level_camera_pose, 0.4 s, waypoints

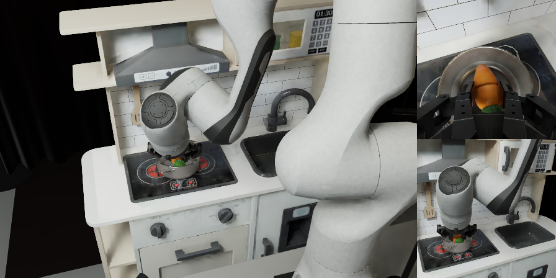R -83 690 853, 4 81 59, 100 -1 -6, 34. Camera 738, 0 60 80, 100 1 0
R479672463504581559600499494034

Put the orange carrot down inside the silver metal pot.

R479673464503581558600500495000
